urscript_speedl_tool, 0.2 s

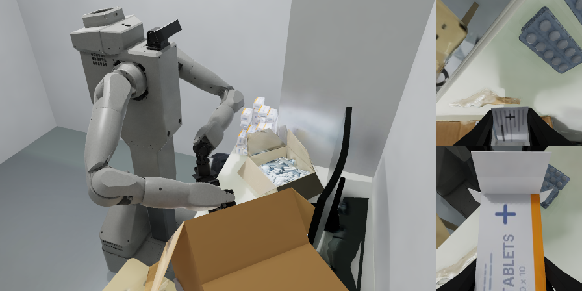R -12 1038 1044, -21 76 61, 94 -1 35, 51. L -50 1041 1139, 13 94 -33, 93 0 37, 32. Camera 1134, 0 56 83, 100 0 0

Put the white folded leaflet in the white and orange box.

speedl(in_tool([0.000, 0.000, 0.000, 0.00, 0.00, 0.00]), a=5) # right
rq_move(120) # right
speedl(in_tool([-0.074, 0.007, 0.009, -0.01, -0.01, 0.01]), a=5) # left
rq_move(171) # left
